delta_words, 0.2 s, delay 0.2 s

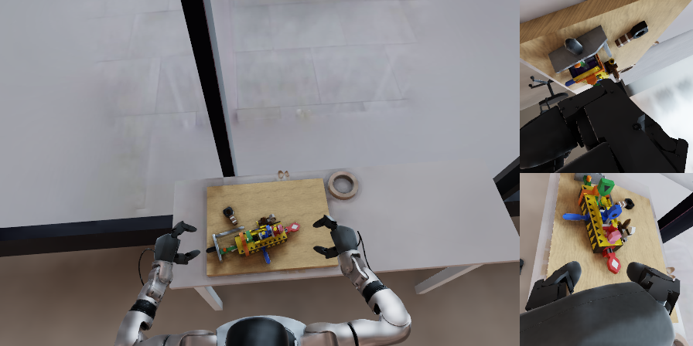R 149 1024 354, -75 60 27, -2 -43 90, 55, tips -14 42 129, -15 107 126, -47 34 57. L -223 1020 342, 87 39 31, -13 -42 90, 54, tips 29 45 122, 32 108 127, 51 33 44. Camera 1173, -2 87 49, 100 2 0

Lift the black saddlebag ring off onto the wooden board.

done
